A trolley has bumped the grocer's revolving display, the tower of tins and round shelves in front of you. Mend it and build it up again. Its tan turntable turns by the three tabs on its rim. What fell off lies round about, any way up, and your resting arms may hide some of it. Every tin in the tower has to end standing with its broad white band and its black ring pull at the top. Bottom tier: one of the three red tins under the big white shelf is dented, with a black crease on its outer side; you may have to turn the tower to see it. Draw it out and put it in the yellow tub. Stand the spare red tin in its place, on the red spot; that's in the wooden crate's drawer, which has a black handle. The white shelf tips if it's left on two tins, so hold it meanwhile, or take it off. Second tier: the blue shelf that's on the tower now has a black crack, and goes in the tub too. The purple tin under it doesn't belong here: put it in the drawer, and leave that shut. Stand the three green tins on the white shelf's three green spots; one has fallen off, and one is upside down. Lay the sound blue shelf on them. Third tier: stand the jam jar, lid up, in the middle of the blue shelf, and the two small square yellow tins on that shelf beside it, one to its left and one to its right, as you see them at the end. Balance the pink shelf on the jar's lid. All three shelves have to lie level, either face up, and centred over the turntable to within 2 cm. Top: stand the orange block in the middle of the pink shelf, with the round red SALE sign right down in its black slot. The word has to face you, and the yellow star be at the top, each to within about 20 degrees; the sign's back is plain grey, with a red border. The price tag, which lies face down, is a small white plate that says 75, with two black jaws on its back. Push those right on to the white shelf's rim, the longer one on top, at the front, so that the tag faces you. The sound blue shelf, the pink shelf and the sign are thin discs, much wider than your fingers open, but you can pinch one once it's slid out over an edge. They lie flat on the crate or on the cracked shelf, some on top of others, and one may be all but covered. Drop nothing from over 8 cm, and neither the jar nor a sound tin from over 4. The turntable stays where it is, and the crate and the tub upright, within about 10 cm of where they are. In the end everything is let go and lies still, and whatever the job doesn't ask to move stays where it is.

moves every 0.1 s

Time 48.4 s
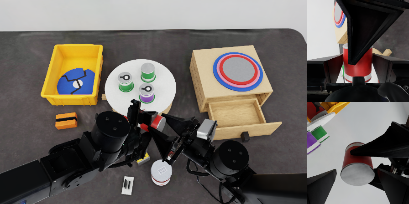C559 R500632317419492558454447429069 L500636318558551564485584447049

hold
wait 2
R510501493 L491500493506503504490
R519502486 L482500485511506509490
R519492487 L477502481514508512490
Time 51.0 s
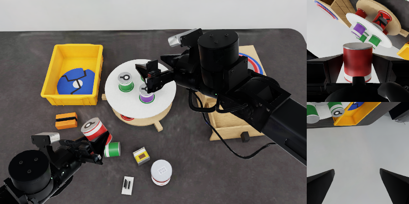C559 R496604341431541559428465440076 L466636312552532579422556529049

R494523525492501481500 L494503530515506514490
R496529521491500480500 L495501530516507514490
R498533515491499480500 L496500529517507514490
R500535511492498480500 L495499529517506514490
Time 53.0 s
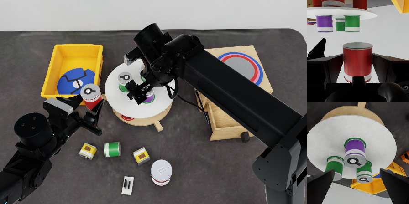C559 R494641349472591532424499435076 L459638339549518585413500550049

R501503502
R501501502
R500501502
R500501502
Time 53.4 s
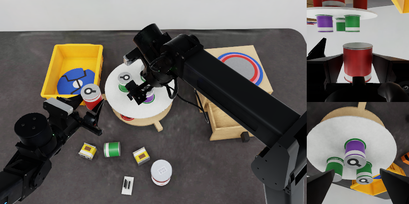C559 R494642349472591532424500435076 L459638339549518585413500550049

R500501502
hold
hold
hold
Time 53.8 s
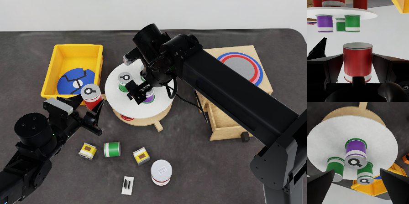C559 R494642349473591532424501435076 L459638339549518585413500550049

hold
R499507502
R498513503
R499512503
R499512503
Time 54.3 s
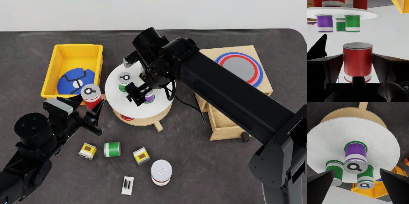C559 R494645350473591532424500435076 L459638339549518585413500550049

R499511503
R499512503
R500508503
R500507503
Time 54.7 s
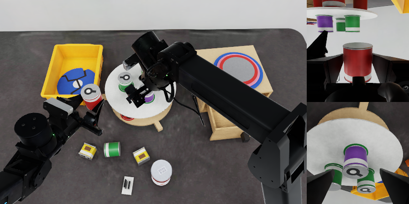C559 R493648350473591532424500435076 L459638339549518585413500550049

R500508502
R499510502
R499510502
R499509502
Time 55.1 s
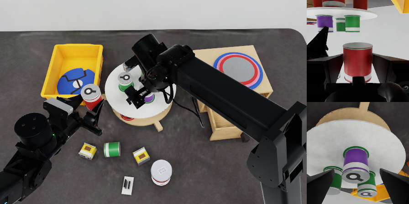C559 R493651351473591532424500435076 L459638339549518585413500550049

R500506501500500500460
R500503501500500500460
R501502501500500500460
R500502500500500500460
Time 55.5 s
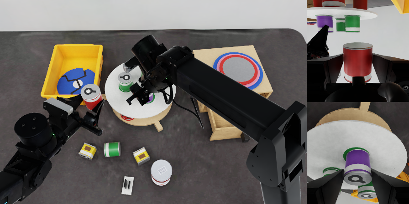C559 R493652351474591532424501435043 L459638339549518585413500550049

R500502500500500500460
R500502500500500500460
R500502500500500500460
hold
hold
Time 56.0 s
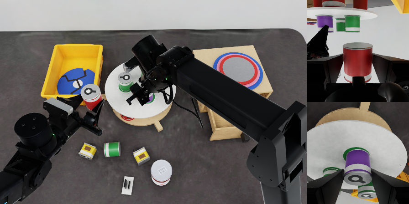C559 R493652351473591533424501435043 L459638339549518585413500550049

hold
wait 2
R501492500 L513506504
R502482499 L526512507
R503484499 L519508507
